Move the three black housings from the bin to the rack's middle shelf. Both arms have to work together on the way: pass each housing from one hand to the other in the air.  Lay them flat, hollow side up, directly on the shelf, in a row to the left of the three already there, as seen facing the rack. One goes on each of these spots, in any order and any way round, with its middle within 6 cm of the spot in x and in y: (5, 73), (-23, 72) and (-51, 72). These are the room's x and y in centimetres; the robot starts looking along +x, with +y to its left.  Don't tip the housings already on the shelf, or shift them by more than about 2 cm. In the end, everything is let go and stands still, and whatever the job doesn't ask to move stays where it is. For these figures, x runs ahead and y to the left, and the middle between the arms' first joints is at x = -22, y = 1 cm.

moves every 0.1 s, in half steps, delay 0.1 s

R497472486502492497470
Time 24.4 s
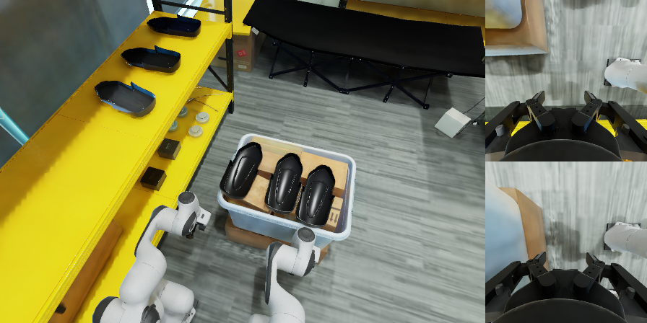C555 R559857347499600495467495406085e521769239 L439855390498600499468498405085e404769279

R496446473506486494470
R493402452512474489471
R490370436515464484486
R491342427519456479500
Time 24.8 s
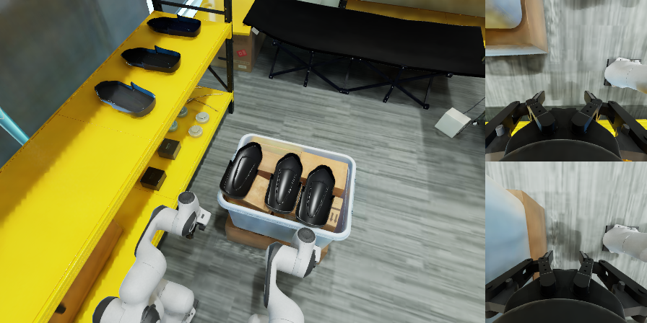C555 R559850346501600498473498404056e519772234 L439855390498600499468498405085e404769279

R489330426523452477500
R494326433523448477500
R499328444523446477500
R503330459521444476500
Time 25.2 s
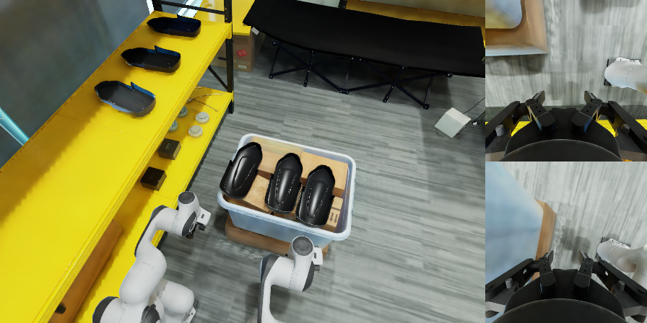C555 R557827338509599509492510401055e516783219 L439855390498600499468498405085e404769279

R508332474521444476500
R512338489519442474500
R514344500518442476500
R522364514517442475500
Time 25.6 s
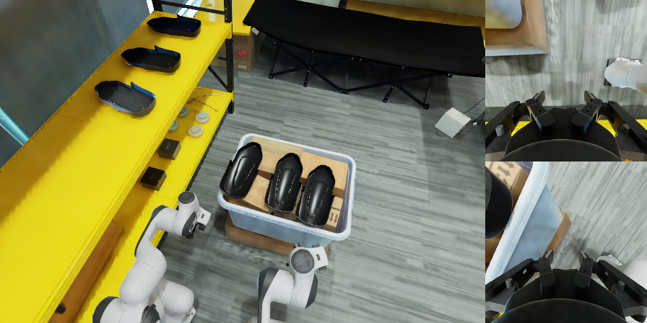C555 R557800334517595527522523405055e520790211 L439855390498600499468498405085e404769279

R526380527517442475500
R533404544517444475500
R539420561518444473500
R544442579518444473500
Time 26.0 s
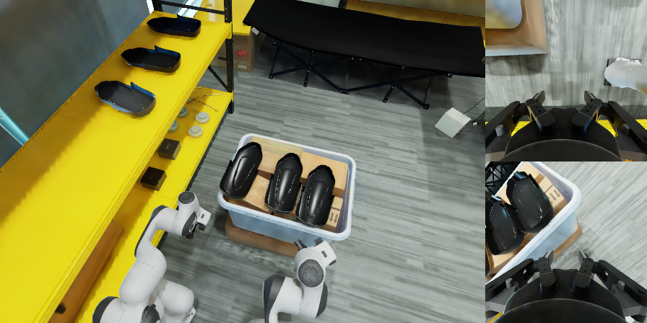C555 R560778336518587546554530421055e529790210 L439855390498600499468498405085e404769279

R548456591518442473500
R550474598518444473500
R551484601518446473500
R545496592515452477500
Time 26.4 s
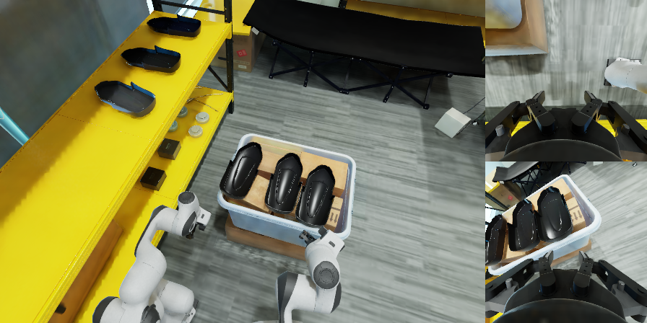C555 R566772346514580558575530441055e539788211 L439855390498600499468498405085e404769279

R538506585514458478500
R522510558508474484500
R511510534503486488500
R503508517501492491500
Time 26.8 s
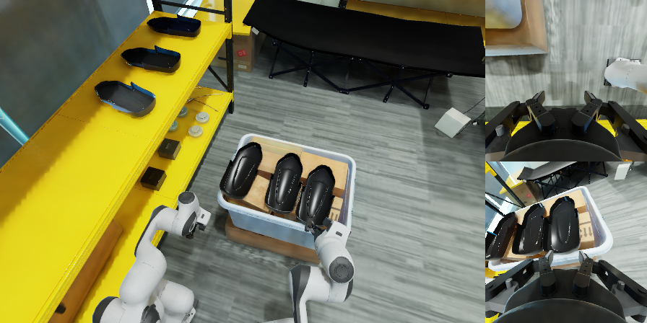C555 R572771358506574567588528461055e549787215 L439855390498600499468498405085e404769279

R503504509501496491500
R503504509500496493500
R503506509500498493500
R502506508
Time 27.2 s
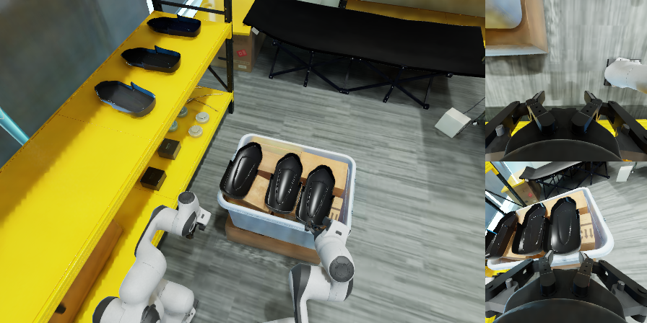C555 R573771359506573568589527463055e550787215 L439855390498600499468498405085e404769279

R500506507
R499504504
hold
hold
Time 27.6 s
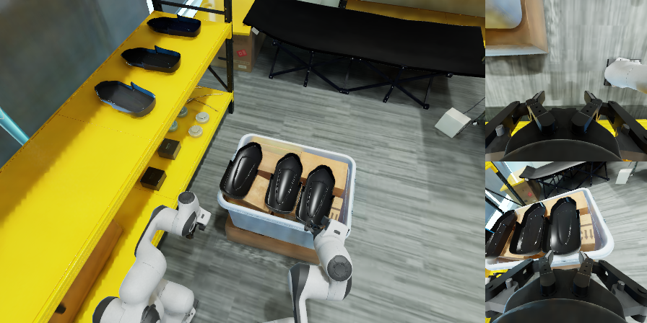C555 R573772360508573568590524463055e550787215 L439855390498600499468498405085e404769279

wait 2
R518502512502498511500
R532504524503498521500
R550510538506496535500
R556512546507494543500
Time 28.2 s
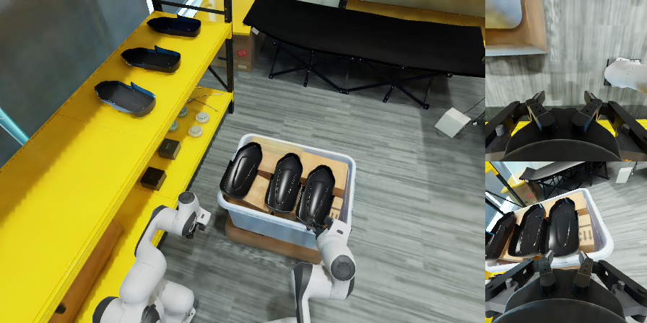C555 R575772361507573568589526463055e551787215 L439855390498600499468498405085e404769279

R554510552507492548500
R551508553509492549500
R546508554509492549500
R541508554509494549500
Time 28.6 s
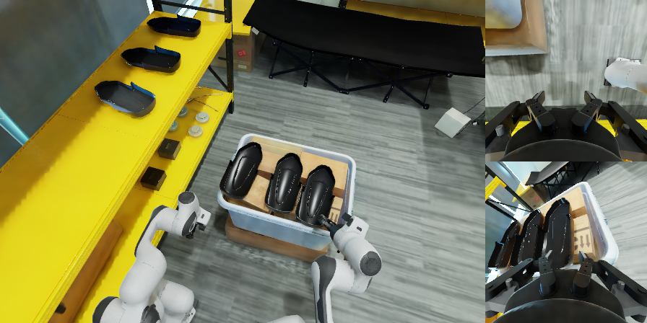C555 R585777368489569571581547467055e561786220 L439855390498600499468498405085e404769279

R535516556509494549500
R531520559509494549500
R510524564507494540500
R491524568506496535500
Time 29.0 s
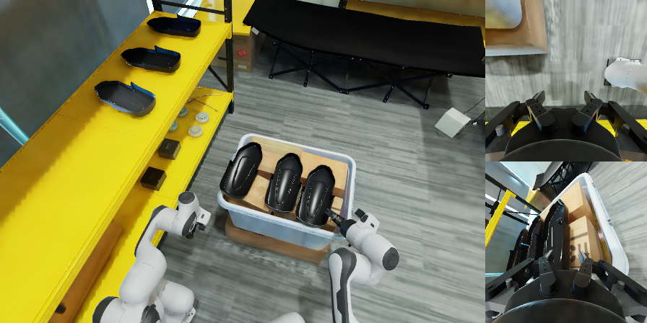C555 R592782377472562573569566470055e569786226 L439855390498600499468498405085e404769279

R475514560505496522500
R466508547503498514500
R474506528501500510500
R483506515499500509500
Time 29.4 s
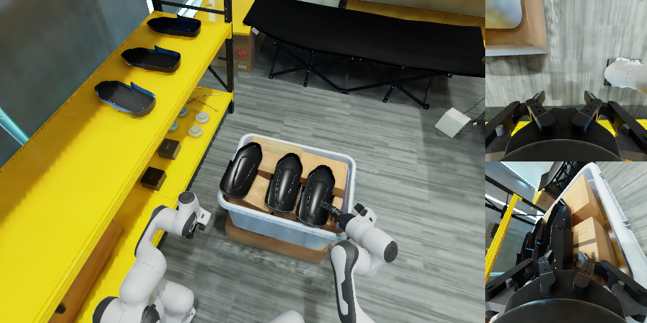C555 R589785386465557574564572474055e575786231 L439855390498600499468498405085e404769279

R489506505499500509460
R493504500499500509460
R493504500499500509460
R493502500499500509461
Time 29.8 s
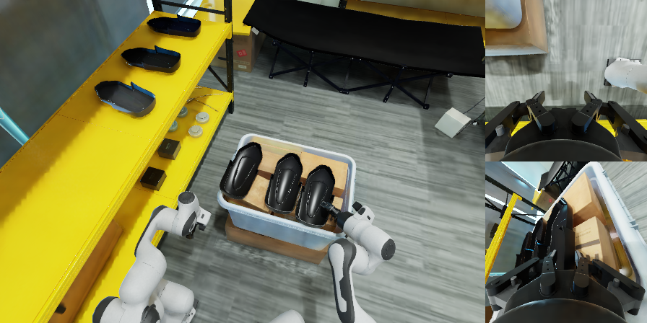C555 R588785387465558574564572474035e575785232 L439855390498600499468498405085e404769279

R496502499500502507470
R498500499499502504470
R499500497499500502470
hold
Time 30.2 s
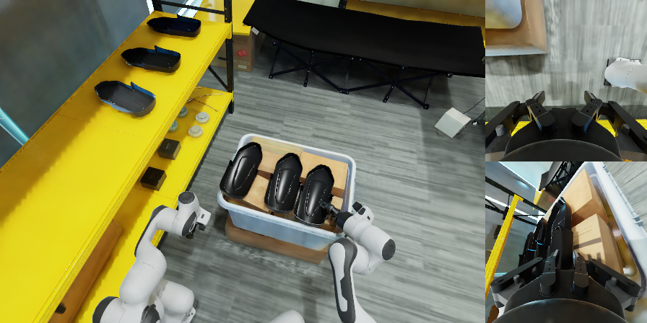C555 R588786387463556574561575474030e574785232 L439855390498600499468498405085e404769279

hold
hold
hold
hold
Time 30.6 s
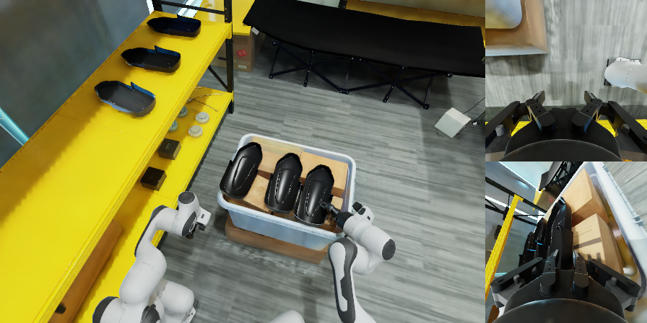C555 R588786387463556574561575474030e574785232 L439855390498600499468498405085e404769279

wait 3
R499480497 L507476483499492494474
R499458497 L510454466498484489474
R498420499 L520416441496470481477
R498384503 L524388420496460473491
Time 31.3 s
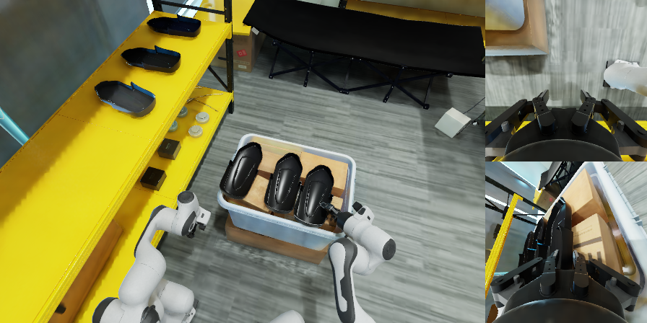C555 R587785386463557574562574473030e573784232 L440853390499600498470498405068e403769278

R489358509 L526362409495454468500
R477346516501500503490 L526352407494450465500
R455352525499496504490 L524348413495448463500
R439360531500492507490 L524350420493446464500
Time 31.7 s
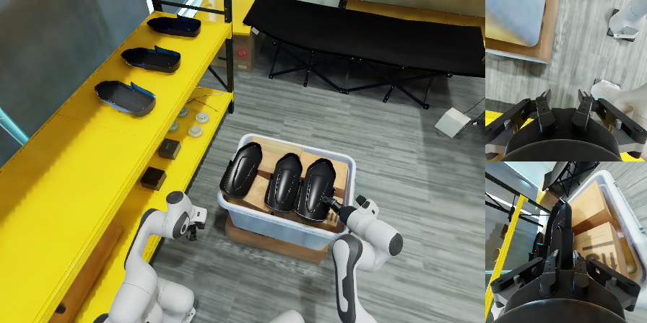C555 R585767385463557573563574475030e571780236 L445833377516599497493498400060e400777266

R416380536500490507490 L525354430493446464500
R404398537500488507490 L526354438490446465500
R390422535500486507490 L527354448490446465500
R383438533499484509490 L528354454488448463500
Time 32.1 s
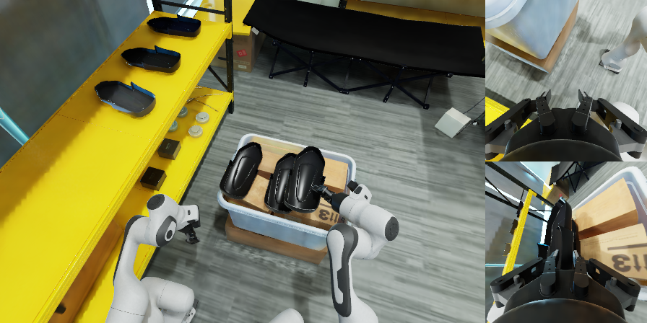C555 R573752389458557571564574479030e570776244 L449813368532595501516495401060e399784257

R379456530501484510490 L526352460488448463500
R378464529501482510490 L525352466488448463500
R379470528502482511490 L525356473488448463500
R379470530502484511490 L528360480487448465500
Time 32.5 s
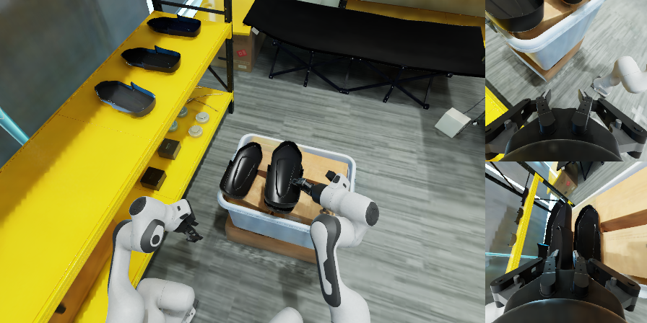C555 R550748394448557564565575485030e568772251 L454787362550586510542485411060e403787253

R392468529504486512490 L530370487487448465500
R403468527504490512490 L535380494487448465500
R441468521505496511490 L541392503489448466500
R475468512505500511490 L546400514490446467500
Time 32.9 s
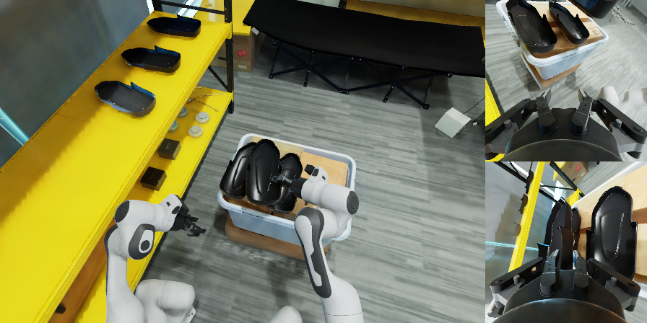C555 R531748398441557558565576491030e567771256 L459767360562576520560471425060e408788252

R498468506503504509490 L549410523490446467500
R509466501505504511490 L551416529492446466500
R512466501505504511490 L553424533492446466500
R509468501503504509490 L554430538493444464500
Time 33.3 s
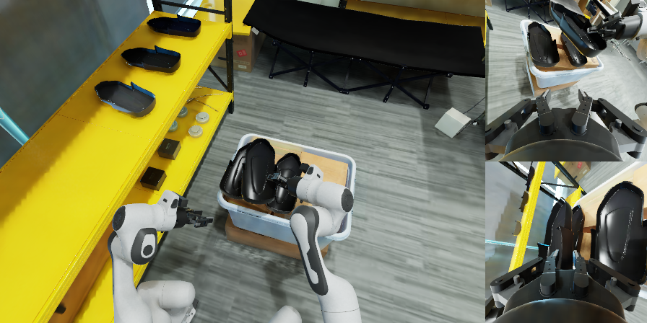C555 R529748399440557557565576492030e566770257 L465754363566568532570459441060e414788252

R507472500504502508490 L555438541493444464500
R502482497503500507490 L556444542493444464500
R499490497 L557450547491444463500
R499498494 L558454550491444463500
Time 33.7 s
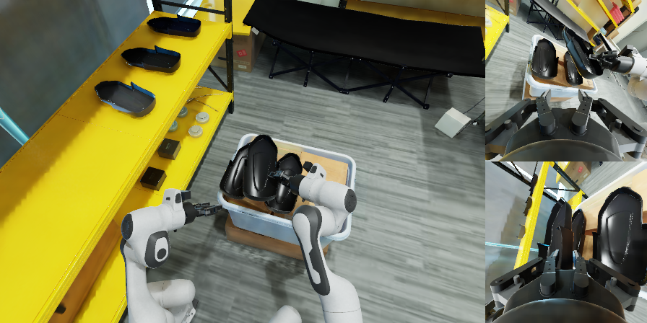C555 R530744400440554559562578492030e567770258 L475743370567556549574442465060e425789251

R499502494 L557458552492446466500
R501502496 L556462554493448467500
R501504496 L549468549494454470500
R499506497 L542474545494458472500
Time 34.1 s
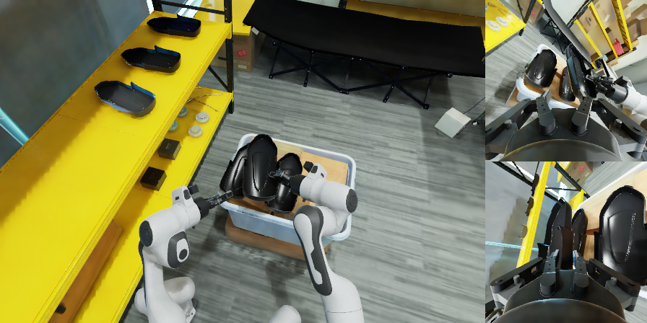C555 R530743399439552559561579493030e568771258 L484737377561548563570429487060e435791252

R499506497 L526484529496472481500
R498506499 L512488518499482487500
R499506497 L503492507501490491500
R499504497 L499492502500494493500
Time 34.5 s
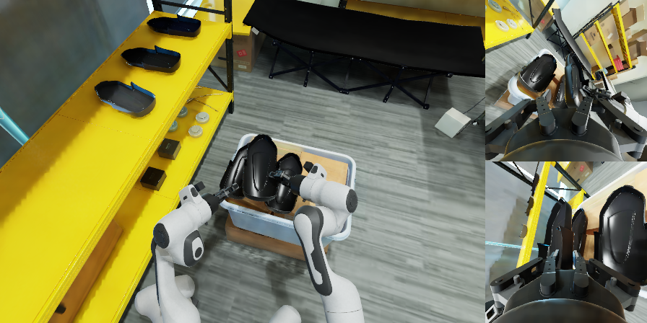C555 R530743399439553559561579493030e568771258 L488735382555545570565424497060e443793254

L500494500500496493500
L500494500500496493500
L500496500501496496500
hold
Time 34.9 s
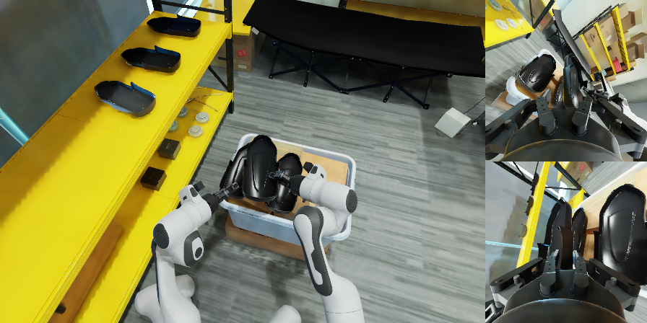C555 R530744399438553559561579493030e568771258 L488735382556544571564423498060e443793254

hold
R503502502
R503502502 L502504501
R503502502 L502506501
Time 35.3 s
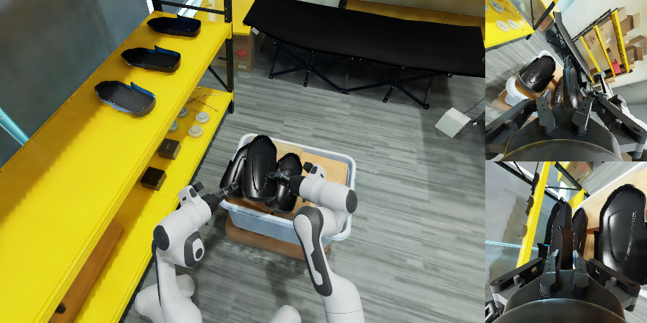C555 R529744399438553559561579493030e568771258 L488734382555543572563422498060e444794254

L502506501
L501504503
L499504502
hold
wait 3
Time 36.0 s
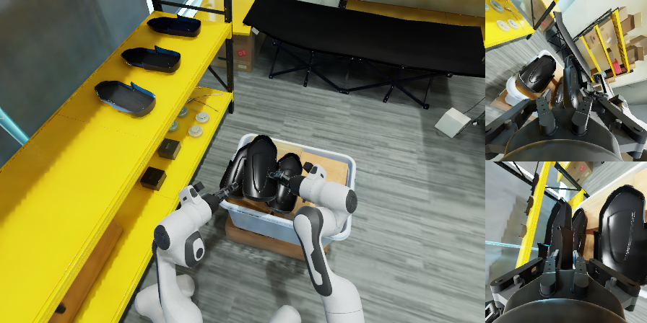C555 R530744399439553559561579493030e568771258 L488735382555543572563422499060e444794254

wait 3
L517508511
L534518525
L547528541497500501500
L551532553
L538522547
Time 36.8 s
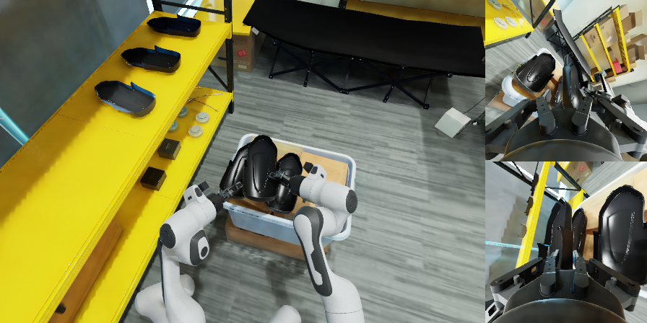C555 R530744399439553559561579493030e568771258 L493738384555544571563423499060e445794254

L531516547
L526508541
L526506536
L524506533
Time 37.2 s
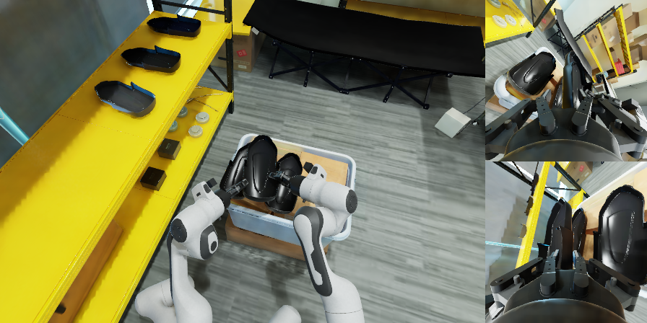C555 R530744399439553559561579493030e568771258 L497742389554544572564423500060e448794256

L520502528
L517500525
L516500523
L516500523
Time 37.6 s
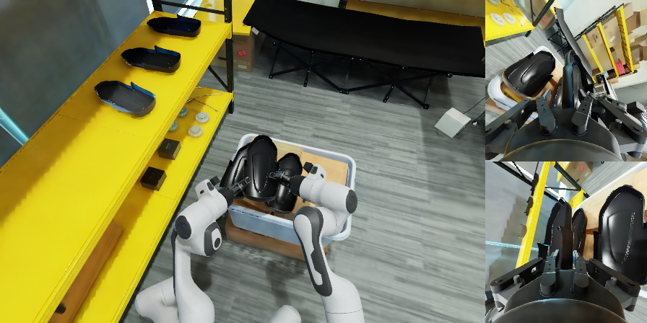C555 R530744399439553559561579493030e568771258 L500744393554545572563423500060e449793258

L516500523
L518500524
L515498522
L511496517
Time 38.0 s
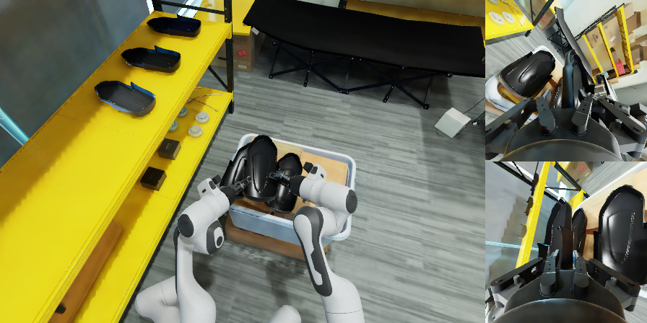C555 R530744399439553559561579493030e568771258 L501745395554545572563423501060e450792258

L508494513
L507492512500502500460
L508492510500502500460
L508492510500502500460
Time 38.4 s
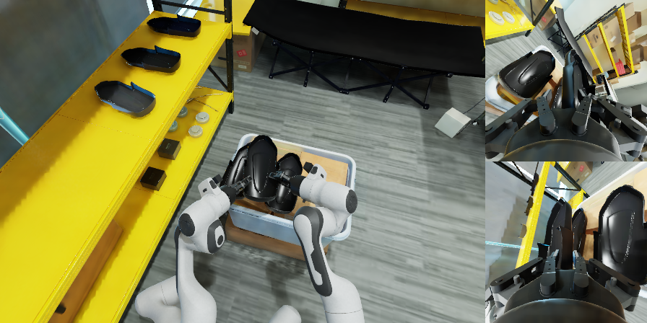C555 R530744399439553559561579493030e568771258 L502745395554545572563423501050e450792259

L506492509500504500460
R502496501 L504496508499502502471
R503496499 L503496507499502502472
R500496500 L501498506499502502472
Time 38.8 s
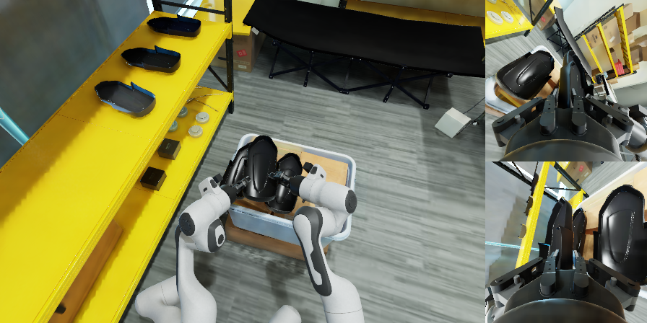C555 R530744399439553559561579492030e568771258 L502745396554544572563422500028e450791259

L499498504499502502472
R497498498
R497500498
R495500497
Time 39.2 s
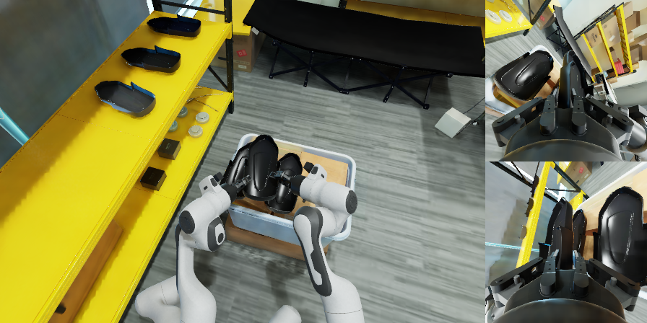C555 R530744399439552560561579492030e568771257 L503744396555544571563422500028e449790260

R496500495
R496500495
R496500495
R496500495
R496500495
R496500495
R496500495
R496500495
R496500495
R496500495498498499526
R496500495498498499526
R496500495498498499526
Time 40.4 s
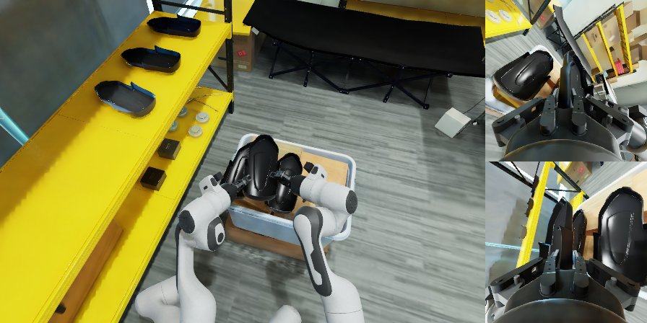C555 R530744399439552560561579492030e568771257 L503744397555544571563422500028e449790260

R496502495498498499519
R499506497498498499507 L499498494
R503508499 L501496488
R503506499 L502494487
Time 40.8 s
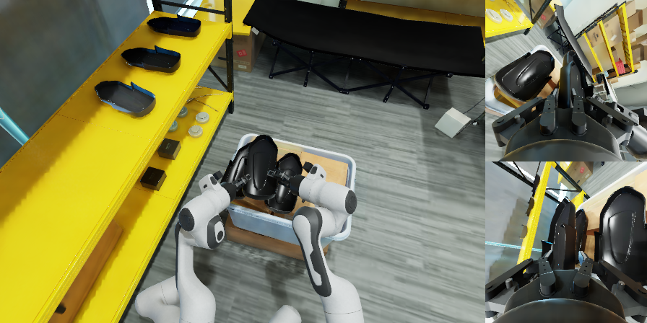C555 R529743399439552560561579493056e568771257 L502745398555545570563422501028e449789261

R504506501 L501496488
R503504502 L499498490
R503502502 L498500492
L497500493
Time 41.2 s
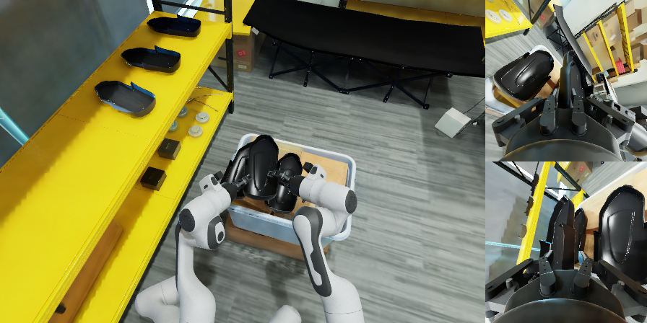C555 R530744399439553559561579492055e568771257 L503744397555545570563423500028e449789261

L496500495
L495500497
L495502497
R515486484 L497502498
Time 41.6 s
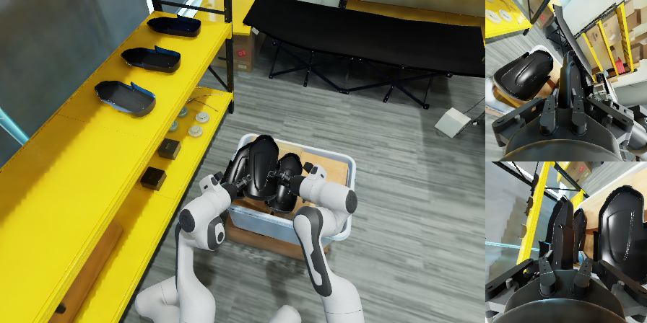C555 R530744399439553559561579492055e568771257 L503744397555545571563423500028e449790260

R533470469 L497504498
R552456450 L473496501500494500490
R568446437 L446486505500490500490
R580470440498502499500 L409472507498484499490
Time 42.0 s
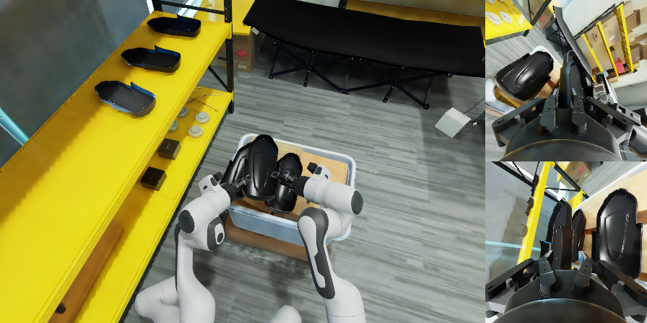C555 R533741396439553559561579492055e568771257 L502743396554545571564423500028e449790260

R589496449497504498500 L385462508497480501490
R583538473494506498500 L362454509496476499490
R572568492492506497500 L351448512496472499490
R560590506493506496500 L345442513496470499490
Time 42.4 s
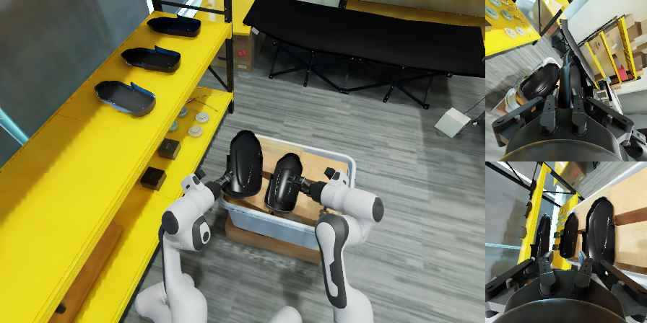C555 R546738389441555559561578489055e570772254 L486738397548545575564424504028e447789260

R553602511493506496500 L345436513497470501490
R550604511493506496500 L347434514497470501490
R552600513495506497500 L349432515496470499490
R550592511498506496500 L349432518496470499490
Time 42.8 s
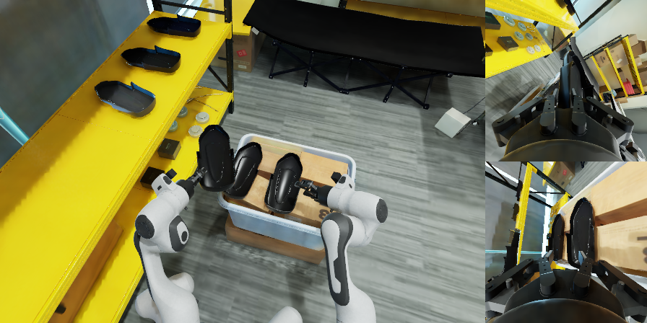C555 R557753391445561557562576480055e571773252 L458730396534545583564424515028e447787261

R546584511499504497500 L345432520494470498490
R527558506 L344432519494470498490
R512532501 L340434517493470500490
R501512498507500500500 L339436511493470500490
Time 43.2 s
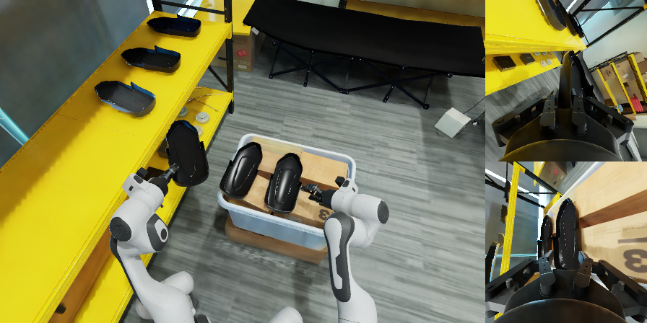C555 R564764393447564556563574475055e571774251 L436723395522545587561425524028e446784265

R497504498507500500500 L339436504496468499490
R497502498508500498500 L339442494496468499490
R497502498508500498500 L339448487496466499490
R495504497507500500500 L340456474494466501490
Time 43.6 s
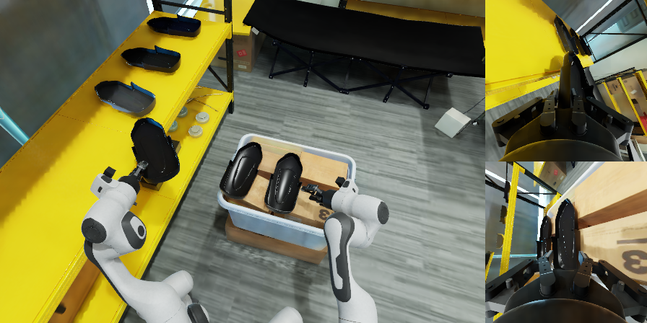C555 R565765393447563557563574475055e572774251 L410715393507546589557425534028e444779271

R496504495 L341460465494466501490
R499502494 L344464452494464501490
R499502497 L347468445494464501490
L349474434496464502490
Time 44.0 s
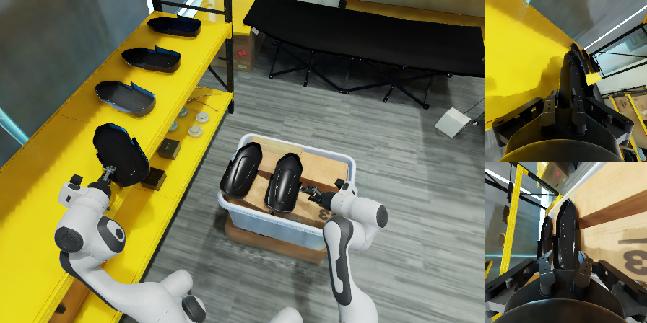C555 R564765392447562559563575478055e573776248 L383711383488547587549426546028e442776275

L354478427496464502490
R501500506 L359484416496464502490
R502500504 L363488410495466504490
R502500504 L370492402494466506490
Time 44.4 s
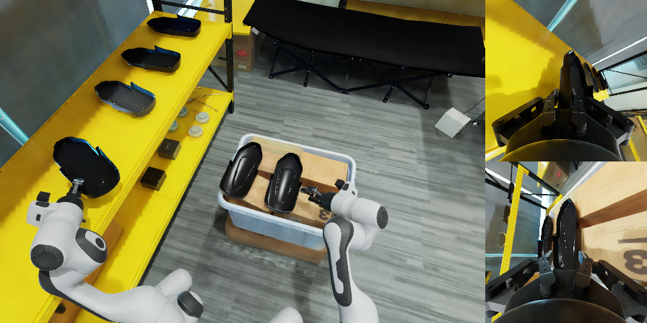C555 R564765392447561559563575478055e573776248 L361710369471547583539426555028e442774277

R502500504 L375494396494466506490
R502500504 L382496388494466506490
R502500504 L387496385494466506490
R502500504 L393494379494468506490
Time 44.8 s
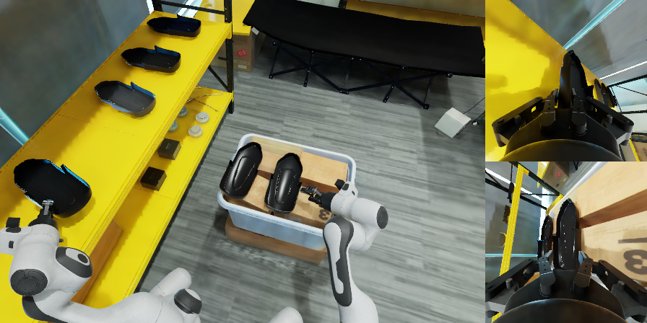C555 R564765392447561559563575478055e573776248 L343711350456547576529427562028e442774277

R502500504 L395492376494468506490
R502500504 L400492372494468506490
R502500504 L405490368494468506490
R502500504 L410490364494468506490
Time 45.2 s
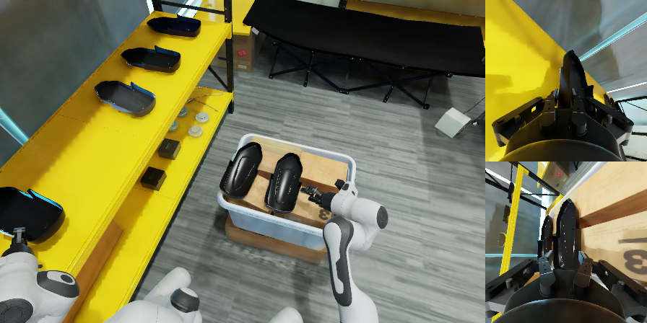C555 R564765392447561559563575478055e573776248 L329713327444548568519428566028e442774277

R502500504 L414488362493468507490
R502500504 L420486361493470507490
R502498504 L422486360493470507490
R503498502 L427486368493472507490
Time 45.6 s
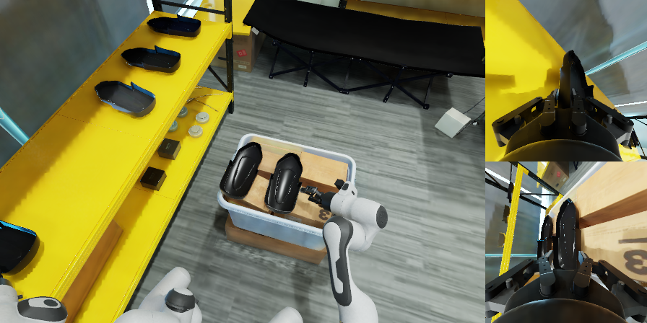C555 R564765392447562559563575478055e573776248 L318715303434548558509428569028e440774277

R503498502 L428488376491472506490
L436490390491474506490
L440492403491476506490
L446498419491480506490
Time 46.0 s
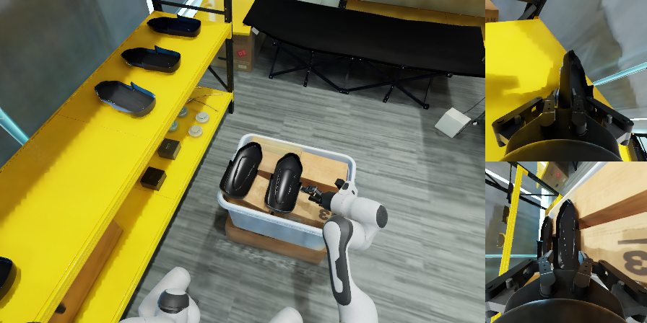C555 R564765393448562559563575478055e573776248 L311718284428547550501428570028e438773276

L451502429491482506490
L459508446492484504490
L466512461492488504490
L473514480492490504490
